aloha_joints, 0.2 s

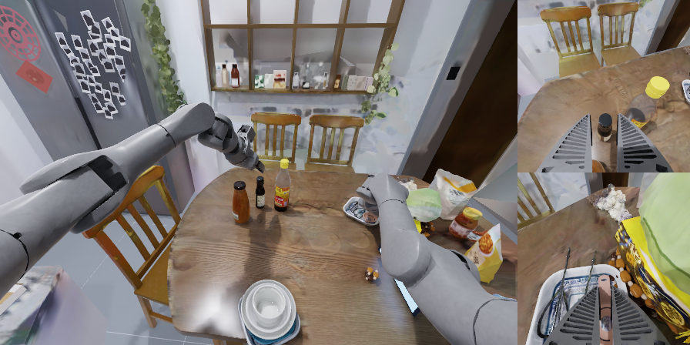R joints -9 1 27 -53 15 -40 -39, 726 -479 26, 47 -44 -76, -75 -65 -9, 19. L joints -16 27 56 -72 -78 59 19, 771 36 221, 60 -31 -73, -45 -89 2, 45. Base. Camera 50 27 671, 84 0 -54, 0 -100 0
[-0.285, 0.465, 0.986, -1.264, -1.355, 1.032, 0.334, 0.37, -0.163, 0.021, 0.471, -0.923, 0.258, -0.701, -0.673, 0.15, 0.000, 0.000, 0.000]

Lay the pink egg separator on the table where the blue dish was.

[-0.285, 0.465, 0.986, -1.264, -1.355, 1.032, 0.334, 0.38, -0.163, 0.021, 0.471, -0.926, 0.258, -0.701, -0.673, 0.00, 0.000, 0.000, 0.000]
